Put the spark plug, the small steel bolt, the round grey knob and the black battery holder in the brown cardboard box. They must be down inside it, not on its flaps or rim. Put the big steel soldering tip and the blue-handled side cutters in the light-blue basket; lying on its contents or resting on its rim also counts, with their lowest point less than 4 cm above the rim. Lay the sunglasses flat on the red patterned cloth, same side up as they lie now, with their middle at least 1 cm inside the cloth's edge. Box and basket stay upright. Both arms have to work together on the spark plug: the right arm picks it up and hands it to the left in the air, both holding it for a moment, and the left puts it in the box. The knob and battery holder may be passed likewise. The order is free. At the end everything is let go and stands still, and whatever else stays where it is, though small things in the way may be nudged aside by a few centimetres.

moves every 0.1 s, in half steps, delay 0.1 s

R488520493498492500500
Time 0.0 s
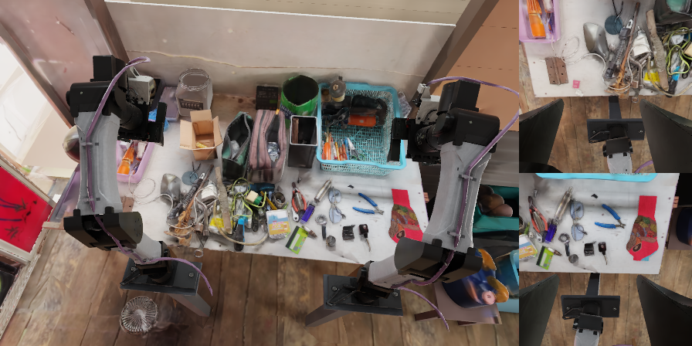C560 R596667358503587548600501492087 L426669372505589546599500489087

R475540487498482498500
R453570474500468498490
R430582465502454496490
R416596454502444498487
R412606456500440498492
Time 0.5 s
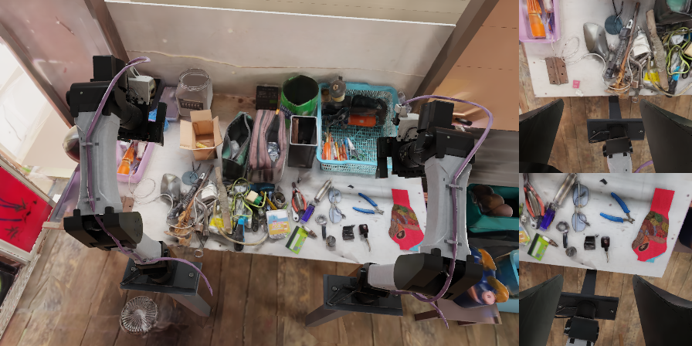C560 R590683354497590544600500507076 L426669372505589546599500489087

R412614454498438498488
R412616456498438498492
R414614456500438498489
R414614456500438498492
R416614456498440500488
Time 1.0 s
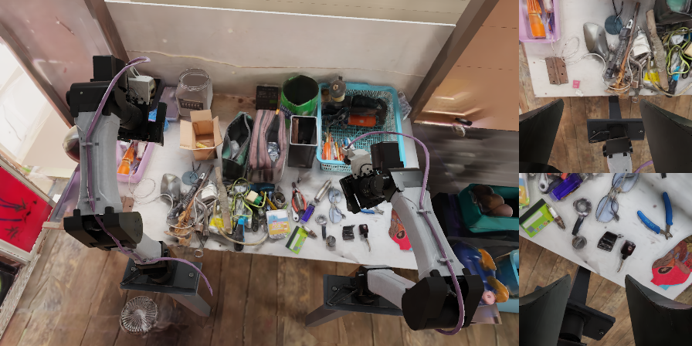C560 R572710344483592535589499546059 L426669372505589546599500489087

R416616456496440500492
R420610456496444500490
R424608458494446500493
R442584465494458498493
R457562470494468500500
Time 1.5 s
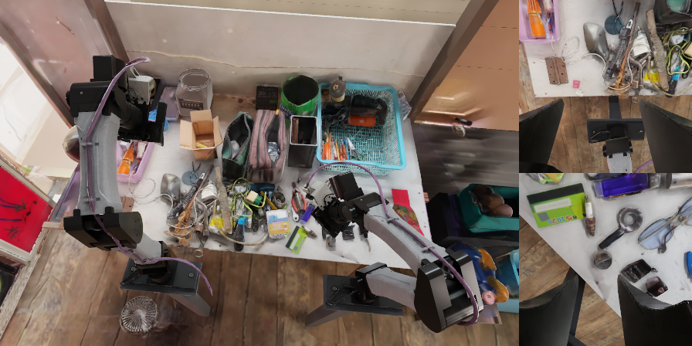C560 R557735336473593524565500576043 L426669372505589546599500489087

R473528485500482502500
R484510493500490502500
R488500499500494502500
R488498503502494504500
R488498503502496504500
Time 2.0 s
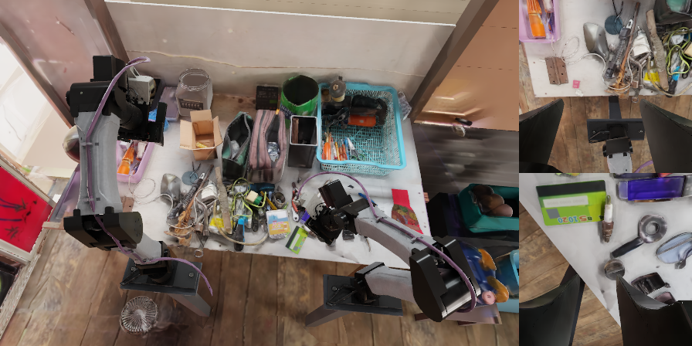C560 R554741333472594519558501581040 L426669372505589546599500489087

R488496503502496504500
R490498500
R494498500
R496498502
hold
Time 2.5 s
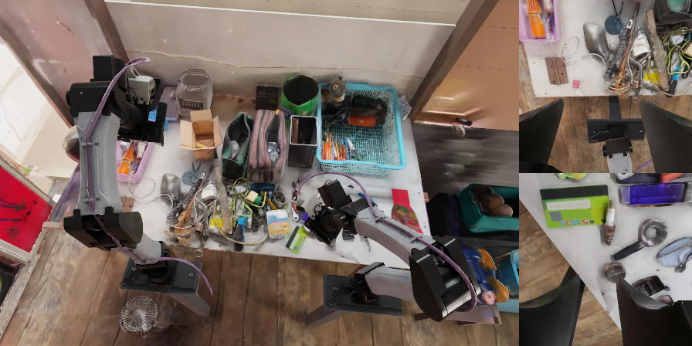C560 R553741333470594519557501582040 L426669372505589546599500489087

hold
hold
R494520510502502500500
R491542516502504500500
R491572514496508498500
R496588510492512494500
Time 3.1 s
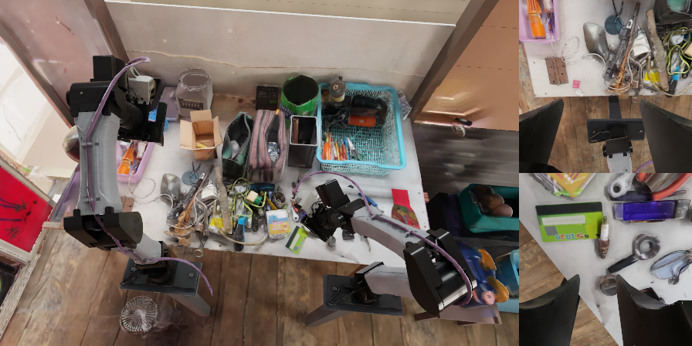C560 R550744337468592523556499583040 L426669372505589546599500489087

R500576506492512494500
R504560500492510494500
R508538498494508494500
R508528498496506494500
R508518498498506494500
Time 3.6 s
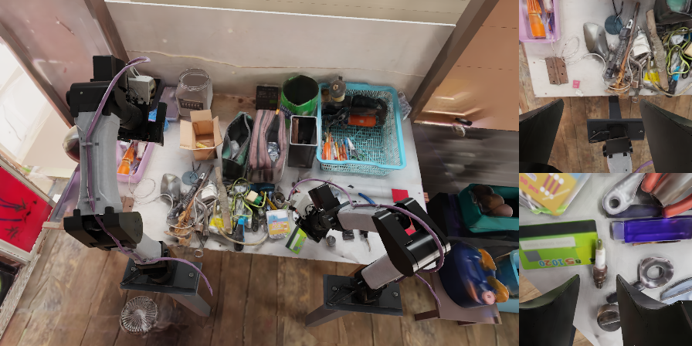C560 R548757340469593521559501581040 L426669372505589546599500489087

R510512496498506496500
R512508495498506496500
R512506495498506496500
R510506496498506496500
R510506496498506496500
R510506496498504496500
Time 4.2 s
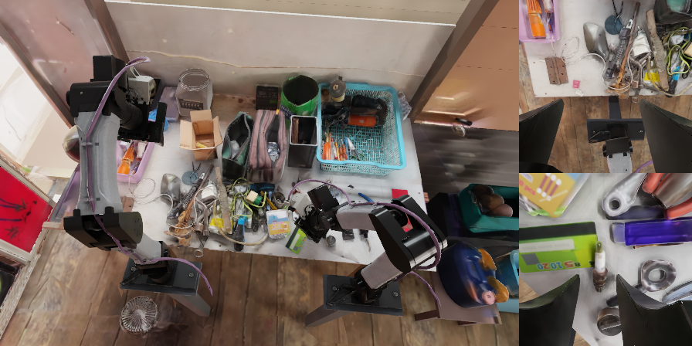C560 R548758339469593521559501581040 L426669372505589546599500489087

R508504498
R506502500
R504502500
hold
hold
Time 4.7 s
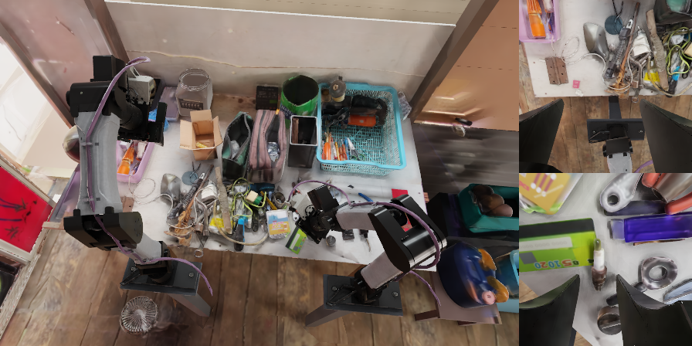C560 R549758339471593521560501580040 L426669372505589546599500489087

R502500500500500500460
R500500500500500500460
R500500500500500500482
R500500500500500500486
R500500500500500500486
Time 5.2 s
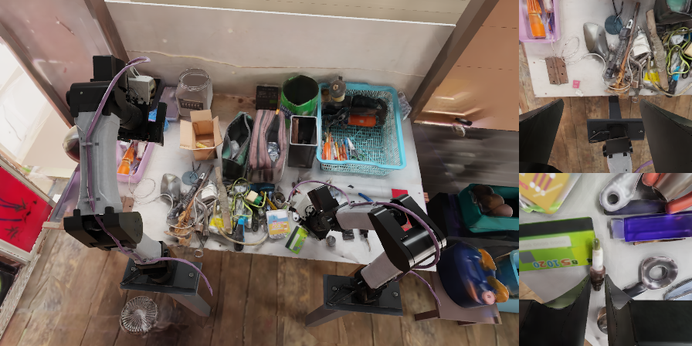C560 R549759339471593521560501580015 L426669372505589546599500489087

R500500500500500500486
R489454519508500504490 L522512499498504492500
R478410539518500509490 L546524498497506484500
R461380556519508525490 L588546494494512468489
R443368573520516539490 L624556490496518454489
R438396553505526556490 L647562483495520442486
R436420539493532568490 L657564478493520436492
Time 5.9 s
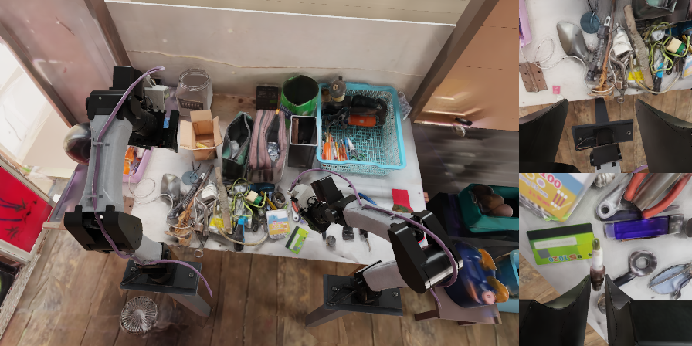C560 R546745343465590525564503577015 L438679373520589541598486483075

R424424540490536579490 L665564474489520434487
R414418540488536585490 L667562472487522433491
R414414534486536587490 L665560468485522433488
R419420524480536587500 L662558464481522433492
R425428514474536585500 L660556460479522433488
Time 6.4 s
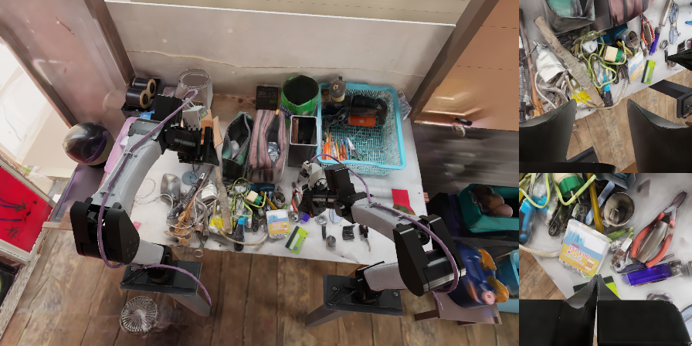C560 R533733354435565539572536560000 L469697373557575534582452469055

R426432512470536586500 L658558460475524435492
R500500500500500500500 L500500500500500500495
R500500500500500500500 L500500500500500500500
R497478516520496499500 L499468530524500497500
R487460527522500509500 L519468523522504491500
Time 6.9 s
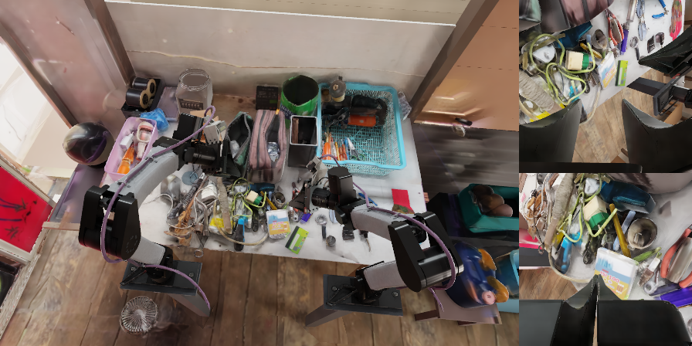C560 R527728357426549546567556549000 L484707372572564527570436467045

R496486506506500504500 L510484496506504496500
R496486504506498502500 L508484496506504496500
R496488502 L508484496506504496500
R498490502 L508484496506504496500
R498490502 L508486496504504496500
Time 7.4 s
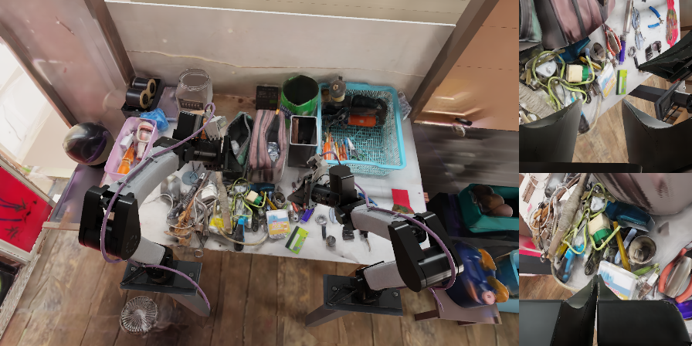C560 R526726359425545548566555551000 L485705373573562530569437464045

R498490502 L506488496
R498490502 L504494498
R498490502 L502496498
R498490502
R498492502
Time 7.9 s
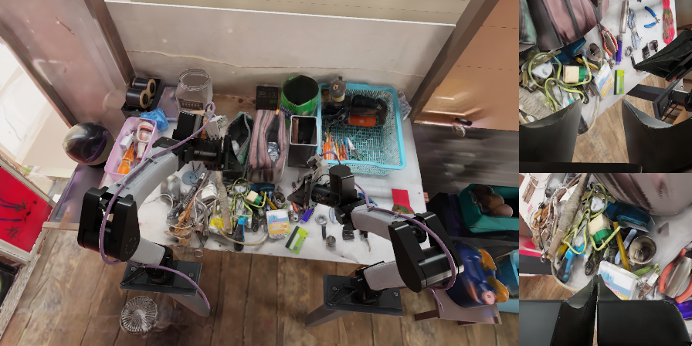C560 R526725359425545549566555552000 L486704373574560529567436463045

R498494502
R498496502
R498496502
R504502500496504490514
R508508496491510480506
R516516497488518461506
R522520501487524445500
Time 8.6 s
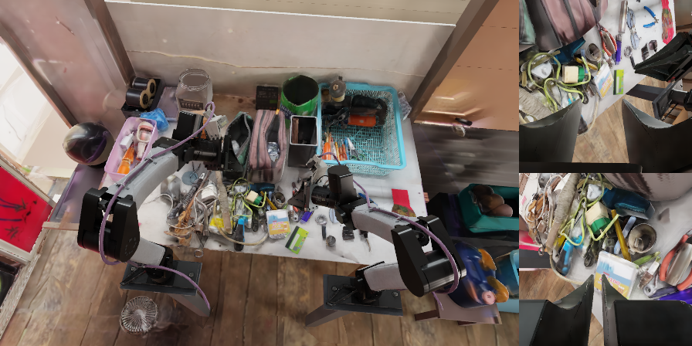C560 R527727356428554545570554547007 L486704373574560529567436462045

R532526506487530431510
R539528512488534424508
R539534518488536422510
R541546520484540421506
R535556522489536436505
